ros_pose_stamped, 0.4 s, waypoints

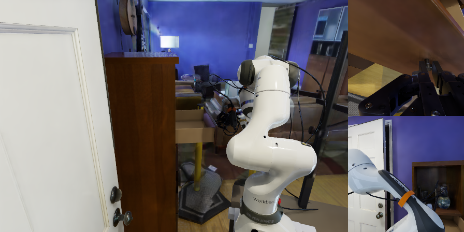R 656 246 -446, 12 89 -44, 65 26 72, 13. Camera -618 113 102, 88 29 -37, 31 -95 0
pose: {position: {x: 0.6560, y: 0.2457, z: -0.4463}, orientation: {x: -0.326, y: -0.782, z: -0.514, w: 0.134}}
gripper: {position: 0.0134}

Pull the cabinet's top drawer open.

pose: {position: {x: 0.6624, y: 0.2355, z: -0.4462}, orientation: {x: -0.325, y: -0.784, z: -0.511, w: 0.134}}
gripper: {position: 0.0045}
